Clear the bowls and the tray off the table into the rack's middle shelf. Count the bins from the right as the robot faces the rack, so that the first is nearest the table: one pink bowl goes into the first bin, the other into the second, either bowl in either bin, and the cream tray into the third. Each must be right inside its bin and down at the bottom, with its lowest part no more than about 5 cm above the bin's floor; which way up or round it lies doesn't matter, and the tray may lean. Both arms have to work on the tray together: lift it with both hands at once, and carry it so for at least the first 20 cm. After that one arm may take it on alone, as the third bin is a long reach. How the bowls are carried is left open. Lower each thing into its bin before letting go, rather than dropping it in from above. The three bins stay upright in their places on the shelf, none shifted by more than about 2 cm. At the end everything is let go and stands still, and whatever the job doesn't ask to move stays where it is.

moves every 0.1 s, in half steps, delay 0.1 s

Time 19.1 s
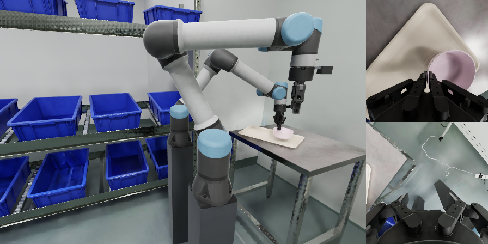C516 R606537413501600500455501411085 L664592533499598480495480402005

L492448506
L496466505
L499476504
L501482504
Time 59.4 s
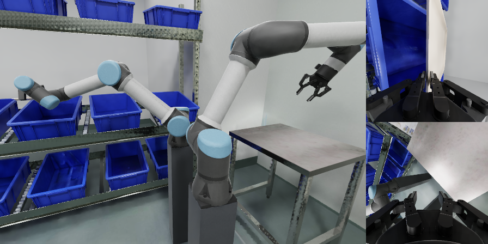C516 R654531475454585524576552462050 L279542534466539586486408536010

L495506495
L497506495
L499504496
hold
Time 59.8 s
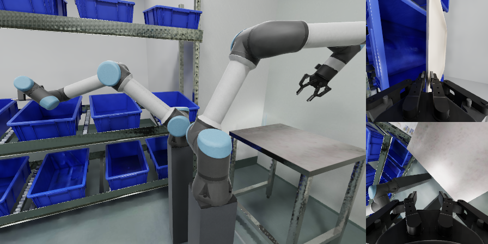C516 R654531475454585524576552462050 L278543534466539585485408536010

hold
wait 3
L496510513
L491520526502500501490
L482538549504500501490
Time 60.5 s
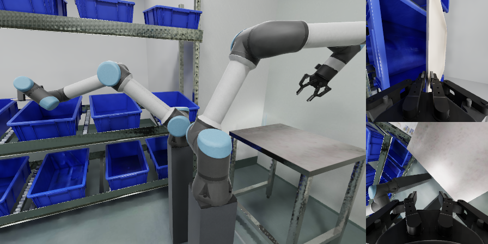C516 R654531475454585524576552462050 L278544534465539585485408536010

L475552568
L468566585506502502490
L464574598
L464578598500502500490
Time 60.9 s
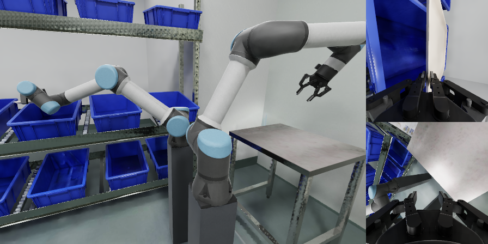C516 R654531475454585524576552462050 L276549540465538586486407535010

L465580596496502499490
L468576586488500497490
L472572577485500494490
L475566566481500493490
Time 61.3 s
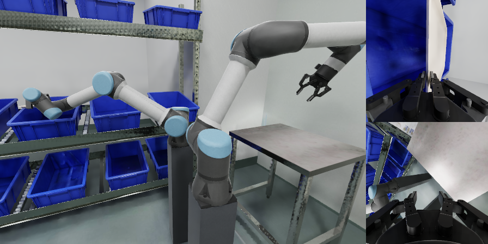C516 R654531475454585524576552462050 L271559551466539586486408536010

L478562558477500492490
L482558551477500492490
L483554545477500492490
L487550540479500492490
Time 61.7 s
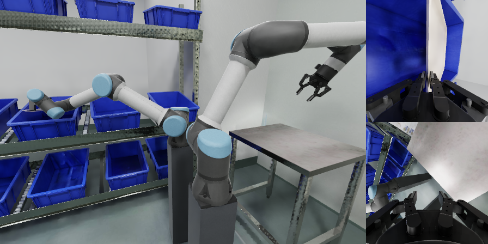C516 R654531475454585524576552462050 L269566558467547582483412544010

L488546536481500493490
L489540532485502494490
L490534528489502495490
L492528521482502491490
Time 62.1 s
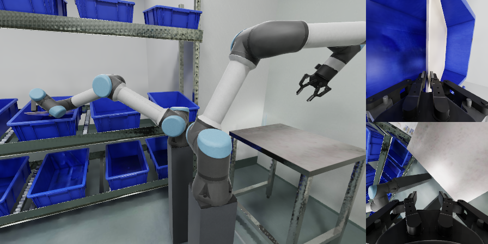C516 R654531475454585524576552462050 L267572562469554578480416550010

L496522515472500488490
L497520510461500485490
L501516504453500481490
L502514501448500479490
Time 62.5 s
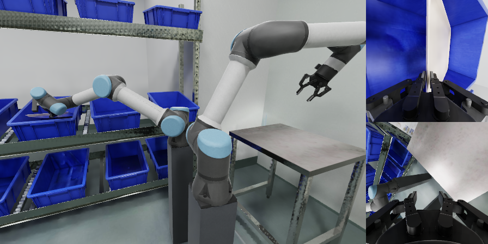C516 R654531475454585524576552462050 L266576564472563572476423559010

L504518499444500478490
L505526495442500478490
L508534492442500478490
L510554488442502478487
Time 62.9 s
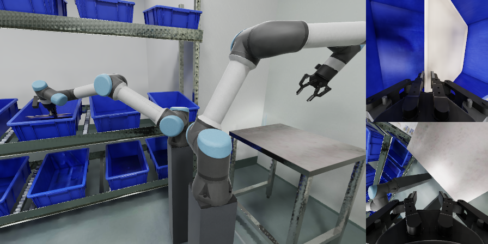C516 R654531475454585524576552462050 L266578564478580556470440574014

L511574484442502476485
L511594484453502481484
L510606486463500483482
L509608490478500490481
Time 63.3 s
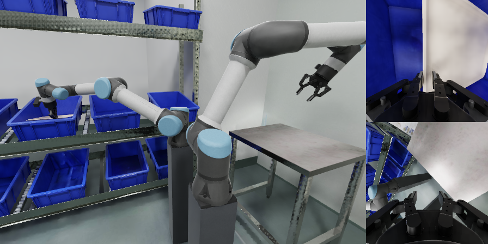C516 R654531475454585524576552462050 L267585562485592537466460585020

L507606496487500494479
L506596500497500497479
L505590504502500501478
L505580505506500502490
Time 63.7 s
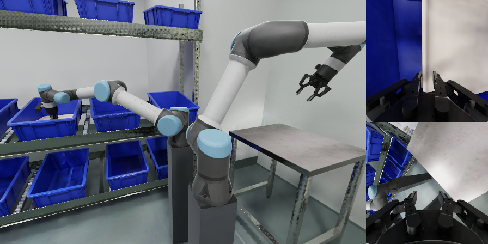C516 R654531475454585524576552462050 L267598561487594531465467588022

L505572505508500502490
L505554504506500502490
L503538503
L504526501
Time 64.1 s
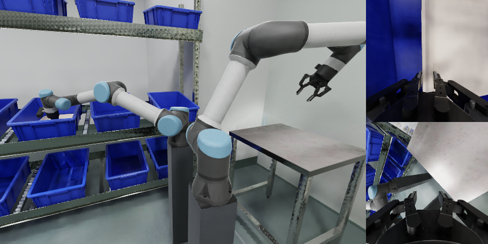C516 R654531475454585524576552462050 L267604561486593533466464587023

L504518501
L504514501
L504514499
L504512499
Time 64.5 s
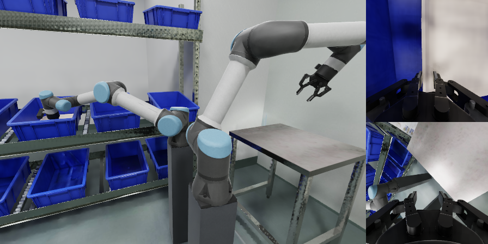C516 R654531475454585524576552462050 L267605561486593534466463587023

L504510499
L502506501
hold
hold
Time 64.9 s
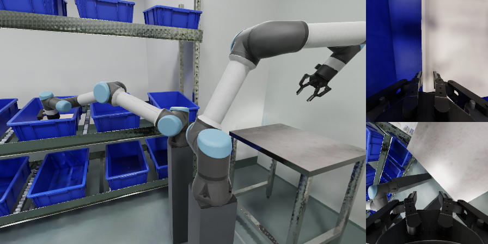C516 R654531475454585524576552462050 L268607561486593534466463587023

hold
L500496500
L500496500
L499494502
L500496500
L500496500
L500496500
L500496500
L498494499
L498494501
L498496501
L498496501
L498496499
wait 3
L499498502500500500522
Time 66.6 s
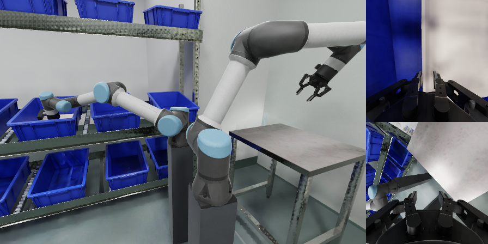C516 R654531475454585524576552462050 L268607561486593534466464587023

L499498502500500500522
L499498504500500500522
L499500504500500500522
L499480502501500498522
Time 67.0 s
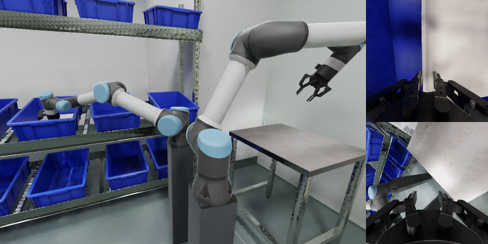C516 R654531475454585524576552462050 L268607561486593534466464587030

L500460500501500498507
L507422496
L512388493
L527348485
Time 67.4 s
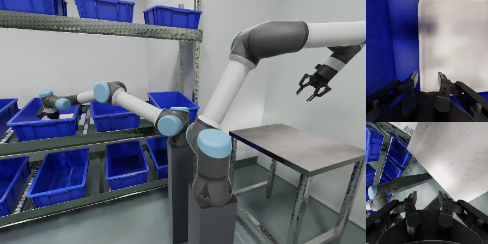C516 R654531475454585524576552462050 L268602562487593534466464587045

L537318477
L550300468
L561290461
L578298443
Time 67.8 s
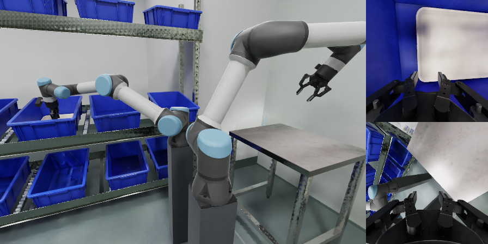C516 R654531475454585524576552462050 L271582560487593534466464587045

L593308426
L614336403
L630358385
L631388381
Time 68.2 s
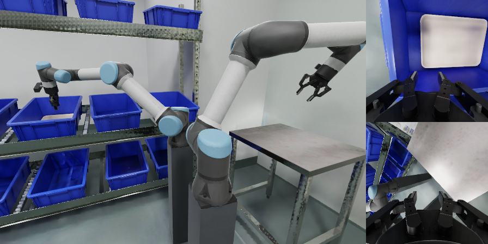C516 R654531475454585524576552462050 L281558552487593534466464587045

L626408382
L605432400
L585450420
L557470445
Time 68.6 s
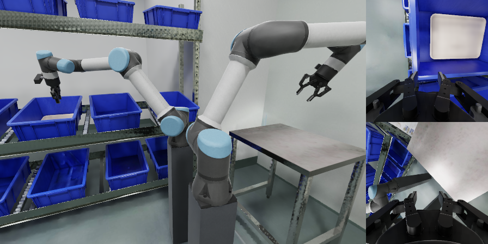C516 R654531475454585524576552462050 L296545538487593534466464587045

L534484466
L520494481
L509500490
L505502495
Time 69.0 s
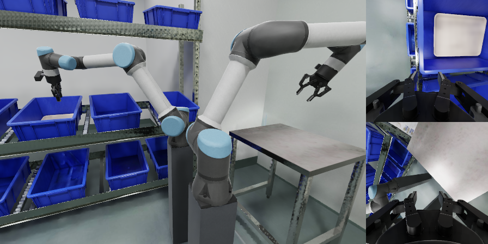C516 R654531475454585524576552462050 L301542533487593534466464587045

L503504497
L503504497
L502504499
hold
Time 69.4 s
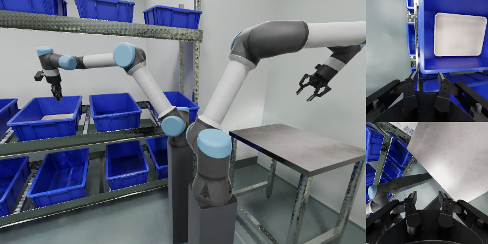C516 R654531475454585524576552462050 L302542533487593534466464587045

hold
hold
hold
hold
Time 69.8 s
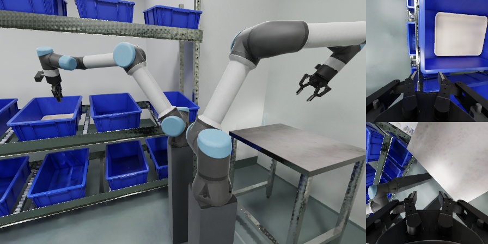C516 R654531475454585524576552462050 L302543533487593534466464587045

hold
hold
hold
hold
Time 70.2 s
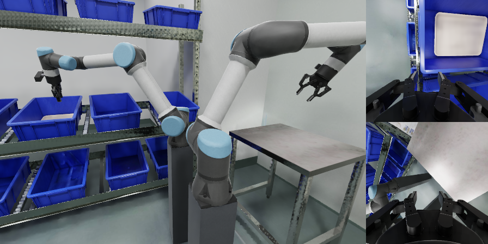C516 R654531475454585524576552462050 L302543533487593534466464587045

hold
hold
hold
hold
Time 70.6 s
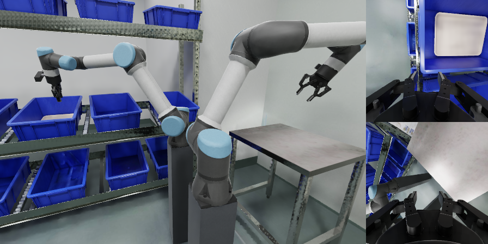C516 R654531475454585524576552462050 L302543533487593534466464587045

hold
hold
